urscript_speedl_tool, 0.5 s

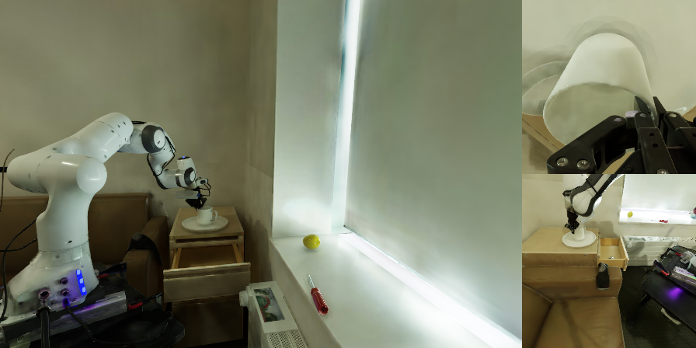R -360 438 1483, 14 94 31, -96 5 27, 9. Camera 520, 0 14 99, 100 -2 0

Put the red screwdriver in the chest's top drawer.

speedl(in_tool([0.001, -0.003, 0.001, 0.00, -0.01, 0.00]), a=5)
rq_move(133)
